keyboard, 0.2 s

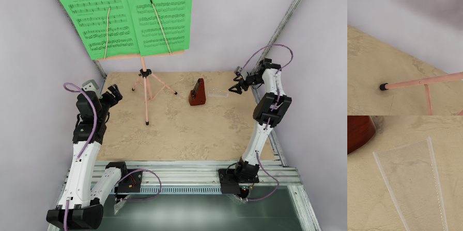R 361 702 624, -63 70 35, 49 1 87, 87. L -304 516 425, -12 28 95, 88 -41 23, 87. Camera 845, -1 87 50, 100 1 0

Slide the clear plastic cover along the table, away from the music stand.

R> a7 f43 w15 i1 q5 j3
